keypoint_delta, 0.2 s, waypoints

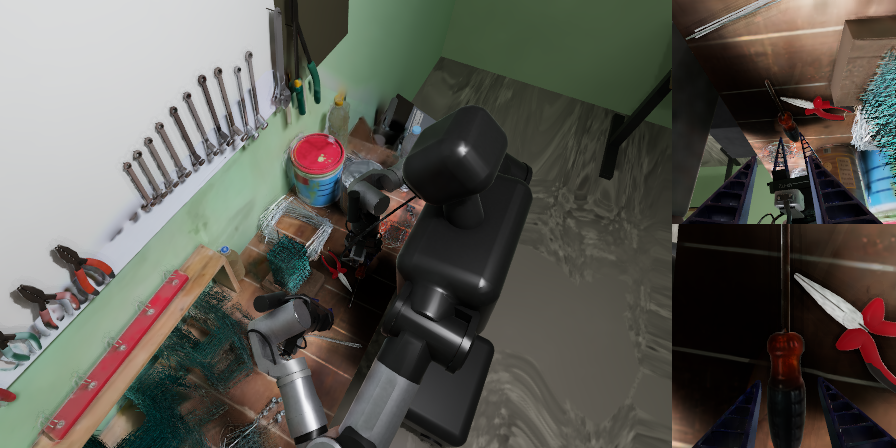R 89 1153 560, -2 94 -35, -95 9 29, 46. L -33 1008 353, 28 87 41, -83 0 56, 42. Camera 1211, 0 85 53, 100 0 0

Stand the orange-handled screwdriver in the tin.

R499501499504501499496501503 L497500498503500498496500504
